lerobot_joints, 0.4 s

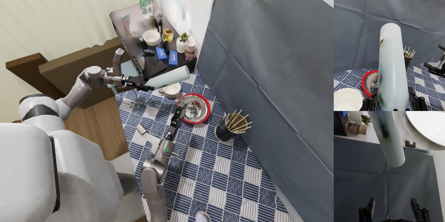R joints 20 26 -63 -116 -79 28 12, 420 99 275, 79 59 13, -19 4 98, 69. L joints 33 20 -36 -123 -44 28 -48, 373 292 228, 82 -57 -6, -52 -78 35, 56. Camera 245 -99 849, 19 35 -92, 89 -46 0
{"right_j1.pos": 20.2, "right_j2.pos": 26.3, "right_j3.pos": -63.3, "right_j4.pos": -116.1, "right_j5.pos": -79.2, "right_j6.pos": 28.3, "right_j7.pos": 11.5, "right_grip.pos": 98, "left_j1.pos": 33.3, "left_j2.pos": 19.7, "left_j3.pos": -36.3, "left_j4.pos": -122.6, "left_j5.pos": -43.8, "left_j6.pos": 28.5, "left_j7.pos": -48.4, "left_grip.pos": 80}

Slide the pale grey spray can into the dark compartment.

{"right_j1.pos": 14.3, "right_j2.pos": 30.8, "right_j3.pos": -56.9, "right_j4.pos": -121.3, "right_j5.pos": -69.6, "right_j6.pos": 30.0, "right_j7.pos": 8.3, "right_grip.pos": 100, "left_j1.pos": 39.0, "left_j2.pos": 15.3, "left_j3.pos": -40.3, "left_j4.pos": -120.0, "left_j5.pos": -43.8, "left_j6.pos": 23.1, "left_j7.pos": -51.7, "left_grip.pos": 21}
